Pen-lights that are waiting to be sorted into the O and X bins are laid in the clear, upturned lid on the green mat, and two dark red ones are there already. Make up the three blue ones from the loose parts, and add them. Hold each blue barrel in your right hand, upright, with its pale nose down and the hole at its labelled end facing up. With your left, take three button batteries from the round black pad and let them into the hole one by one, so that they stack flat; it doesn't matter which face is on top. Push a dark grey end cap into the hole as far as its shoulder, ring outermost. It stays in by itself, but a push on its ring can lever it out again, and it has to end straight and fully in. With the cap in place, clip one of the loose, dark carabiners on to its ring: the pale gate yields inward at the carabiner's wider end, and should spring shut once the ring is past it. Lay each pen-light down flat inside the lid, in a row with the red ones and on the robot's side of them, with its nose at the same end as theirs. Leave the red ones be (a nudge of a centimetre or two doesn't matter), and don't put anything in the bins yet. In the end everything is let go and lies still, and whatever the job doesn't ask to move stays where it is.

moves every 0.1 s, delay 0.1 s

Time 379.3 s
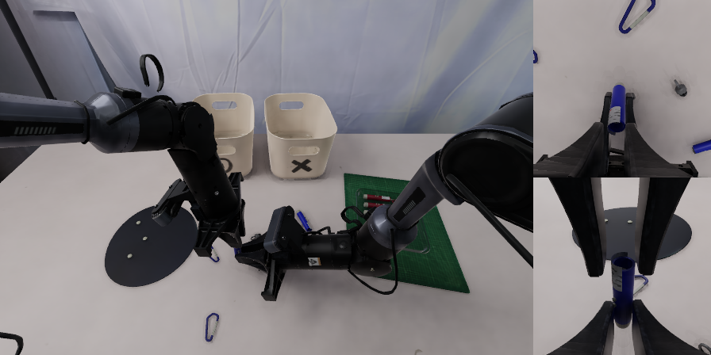C543 R488612316409536520521501598012 L491601314524597493521502598015

hold
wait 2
L497495502502502500500
L493490503504503501500
L491490503510508502500
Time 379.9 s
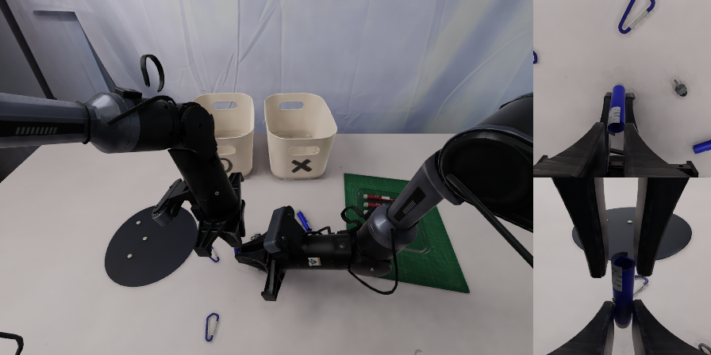C543 R488612316409536520521501598012 L491601314524597493522502598014

L490491504516513502500
R513500494499501498490 L488495504518516503500
R525500489499503496490 L489498503519518504500
R535502485498505494490 L489499503519518505500
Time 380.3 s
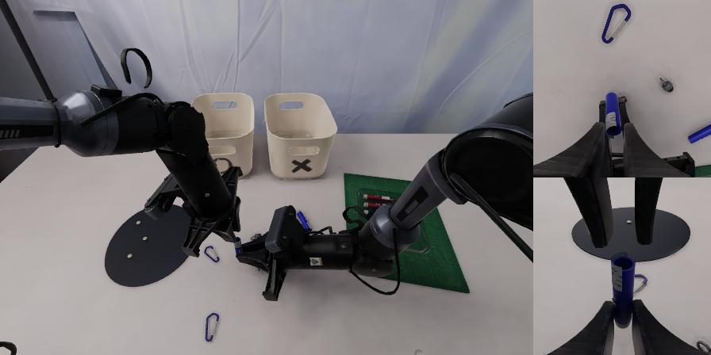C543 R489611315409536521522501597012 L488599315522597504534488593014

R538503482498505492490 L490498503519519505500
R537506483498506492490 L490498504519519505500
R536510484498506492490 L490497504519519505500
R529517487498505492490 L491498504519520505500
